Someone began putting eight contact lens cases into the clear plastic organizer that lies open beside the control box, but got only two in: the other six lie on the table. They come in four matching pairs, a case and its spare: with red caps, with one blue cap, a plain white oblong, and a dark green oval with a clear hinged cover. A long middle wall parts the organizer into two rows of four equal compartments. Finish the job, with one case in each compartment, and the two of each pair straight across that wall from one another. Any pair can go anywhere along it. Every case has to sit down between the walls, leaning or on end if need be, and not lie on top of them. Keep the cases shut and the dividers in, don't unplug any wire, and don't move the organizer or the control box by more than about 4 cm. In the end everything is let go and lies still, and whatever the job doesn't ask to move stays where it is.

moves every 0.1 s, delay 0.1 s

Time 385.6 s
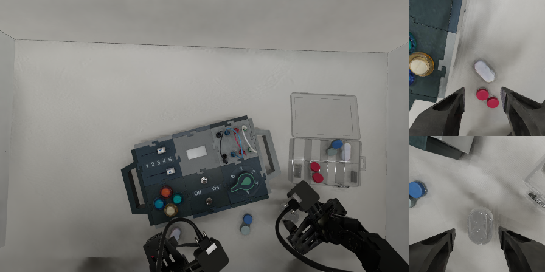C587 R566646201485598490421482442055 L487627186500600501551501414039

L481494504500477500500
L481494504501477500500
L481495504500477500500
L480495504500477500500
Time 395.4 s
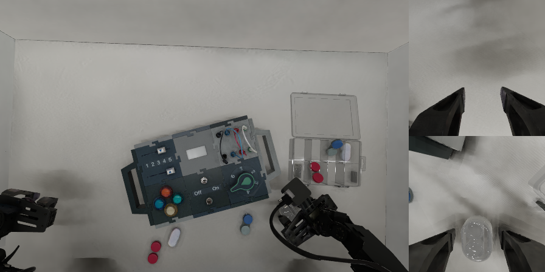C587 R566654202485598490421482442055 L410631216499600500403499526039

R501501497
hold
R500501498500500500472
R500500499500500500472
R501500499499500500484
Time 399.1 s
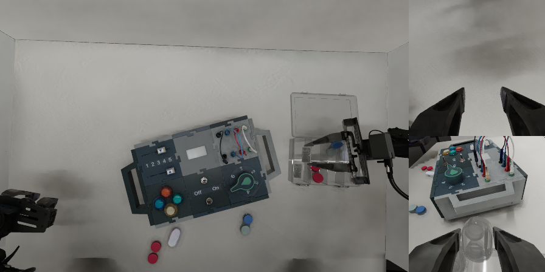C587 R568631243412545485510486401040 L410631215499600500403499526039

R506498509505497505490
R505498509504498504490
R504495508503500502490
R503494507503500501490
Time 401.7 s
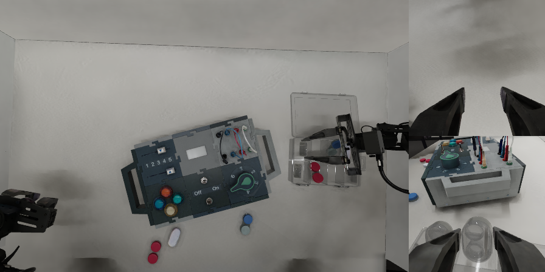C587 R571640247410541485514493401040 L410631215499600500403499526039

R500508498
R500507497
R500507497498500500514
R500507498499500500508
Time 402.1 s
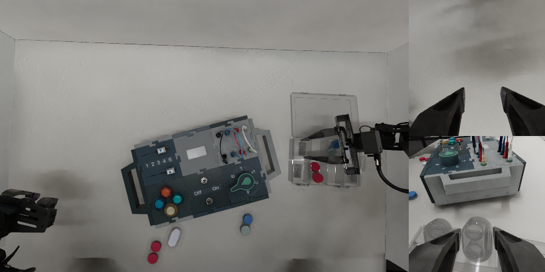C587 R571641247410541485514493401041 L410631215499600500403499526039

R499506498499500500505
R499503499
R499502499
hold
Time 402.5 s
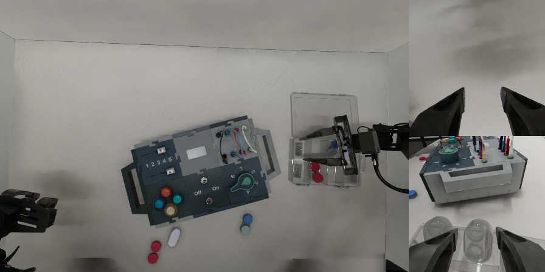C587 R571643246410541484514492401048 L410631215499600500403499526039

R500493500
R499486499
R497470494502497497500
R494454489504493495500
R482451475507489493500
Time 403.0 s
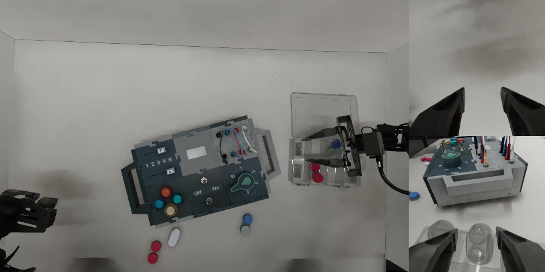C587 R571638245411543484515494401048 L410631215499600500403499526039

R468455463509485491500
R464469460508485491500
R465480462507487493500
R469487465506489494500
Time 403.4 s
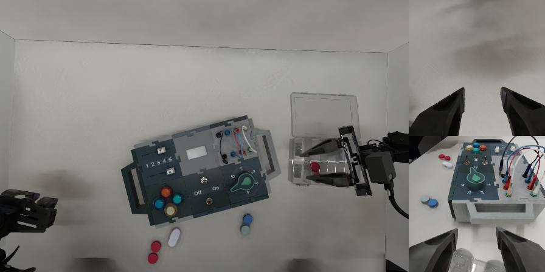C587 R562624235419553476530501405048 L410631215499600500403499526039

R478492474504493495500
R477494474503493495500
R474495472504492495500
R469495467505490494500
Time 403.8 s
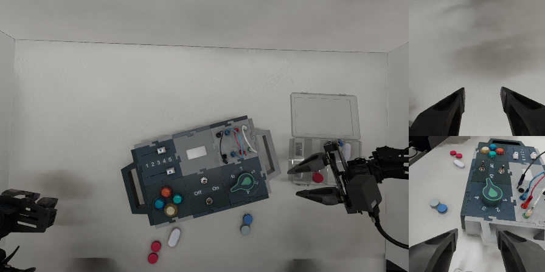C587 R554621226425560472538505408048 L410631215499600500403499526039

R475497474504492496500
R475499474504492496500
R474501472504491495500
R469501467505490494500
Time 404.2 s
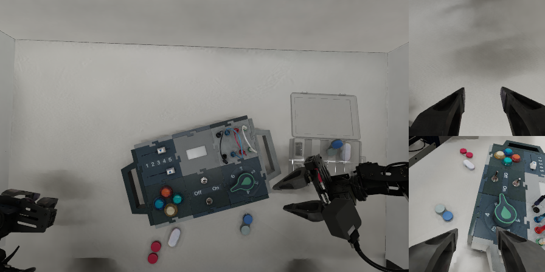C587 R546620218432566470547509412048 L410631215499600500403499526039

R475500474503492495500
R476502474503492495500
R473504473503492494500
R468506468504490494500
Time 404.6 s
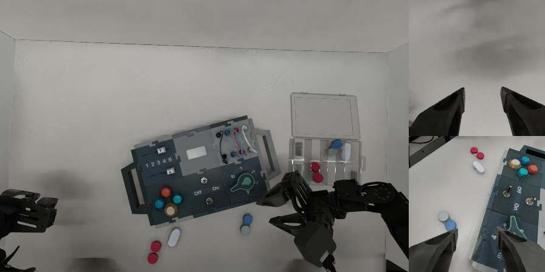C587 R537620210439573468557511419048 L410631215499600500403499526039

R476505474502493495500
R477506475503493495500
R474507474503493494500
R468508470504491493500
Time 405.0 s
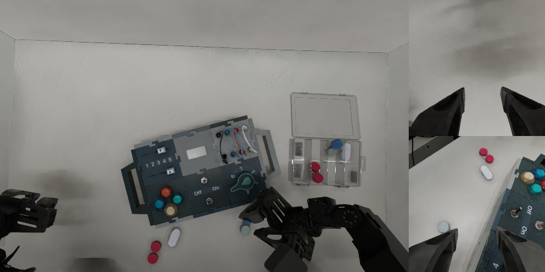C587 R528621202447578467565512425048 L410631215499600500403499526039

R478506476502493495500
R479507477503493496500
R477510477503493494500
R470511472504491494500
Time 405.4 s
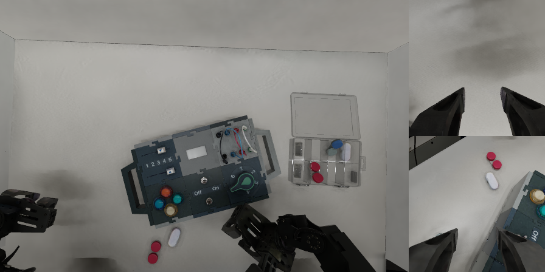C587 R519623195454583467572513432048 L410631215499600500403499526039

R467512471504490493500
R468514474505490493500
R466514476506490493500
R465516478506490493500
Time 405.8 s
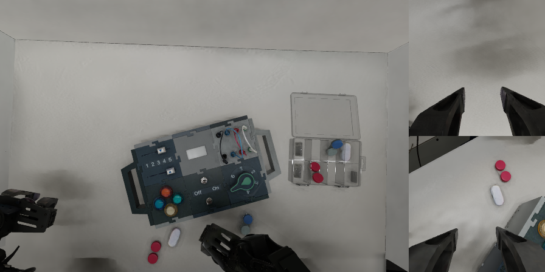C587 R508626186464588468580511441048 L410631215499600500403499526039

R464516480506490493500
R464516481506490493500
R474513487504492495500
R474514489504492496500
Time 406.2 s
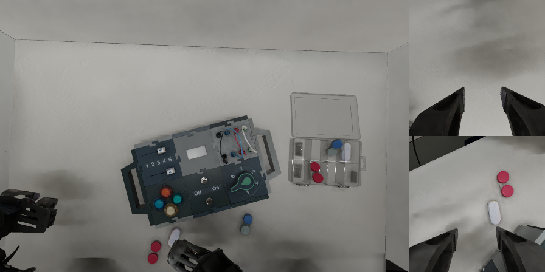C587 R496631179475592471587508452048 L410631215499600500403499526039

R471517489505492495500
R464519487506490494500
R473515488505492495500
R474515491505493496500
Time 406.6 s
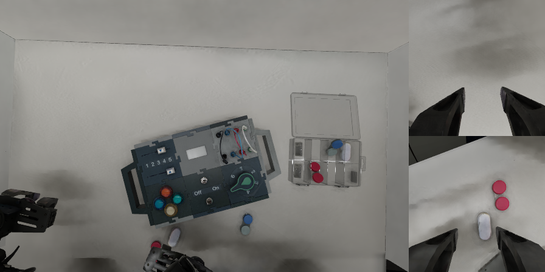C587 R486636176483595474592506461048 L410631215499600500403499526039

R476516495505493496500
R475516496504493496500
R478513495503493496500
R482511496503495497500
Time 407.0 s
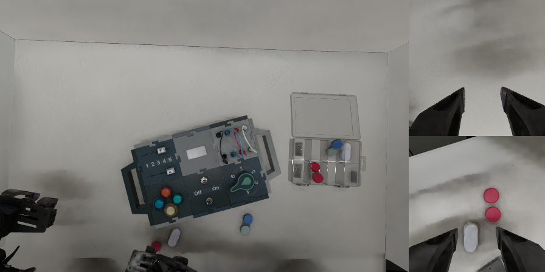C587 R478641174490597478595503468048 L410631215499600500403499526039

R486509497503496497500
R488508497502497498500
R490506498502497498500
R491505498
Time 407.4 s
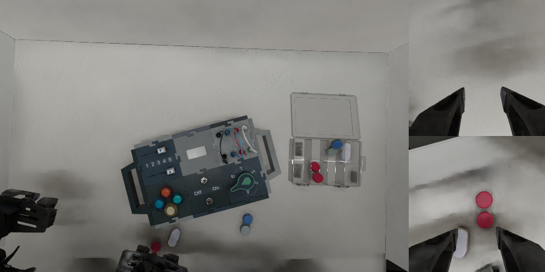C587 R474644174494598481596501472048 L410631215499600500403499526039

R492505497501498499500
R491505498502498499500
R491503498502498499500
R494502497
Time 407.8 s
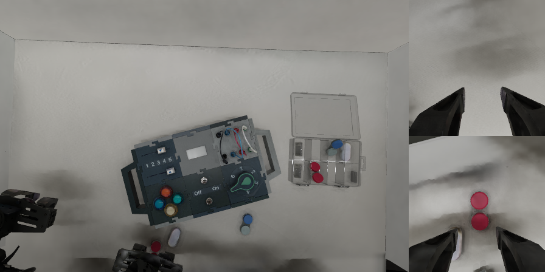C587 R472646174496598482597499474048 L410631215499600500403499526039

R496501497
R497500497
R497500497
R498500497
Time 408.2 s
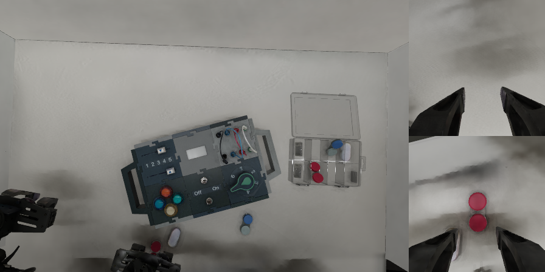C587 R471647174496598483597499475048 L410631215499600500403499526039

R498500498
R498500497
R498499499
hold
hold
